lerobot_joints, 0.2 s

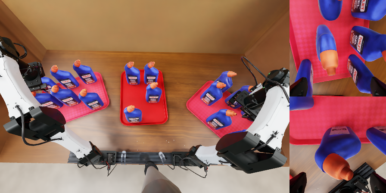R joints -40 91 97 -94 1 8, 207 -423 245, 2 -2 -100, -75 -66 0, 72. L joints 37 113 131 -95 0 -75, 319 477 279, 19 13 -97, 90 37 23, 72. Camera 5 6 811, 42 -1 -91, 1 -100 1
{"right_j1.pos": -39.9, "right_j2.pos": 90.9, "right_j3.pos": 97.4, "right_j4.pos": -94.2, "right_j5.pos": 1.3, "right_j6.pos": 8.4, "right_grip.pos": 76, "left_j1.pos": 36.8, "left_j2.pos": 113.0, "left_j3.pos": 131.0, "left_j4.pos": -95.1, "left_j5.pos": -0.1, "left_j6.pos": -75.0, "left_grip.pos": 76}

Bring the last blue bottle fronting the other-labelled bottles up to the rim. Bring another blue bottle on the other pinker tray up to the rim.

{"right_j1.pos": -39.6, "right_j2.pos": 89.8, "right_j3.pos": 98.6, "right_j4.pos": -94.5, "right_j5.pos": 0.8, "right_j6.pos": -30.6, "right_grip.pos": 76, "left_j1.pos": 36.8, "left_j2.pos": 113.0, "left_j3.pos": 131.0, "left_j4.pos": -95.1, "left_j5.pos": -0.1, "left_j6.pos": -75.0, "left_grip.pos": 77}
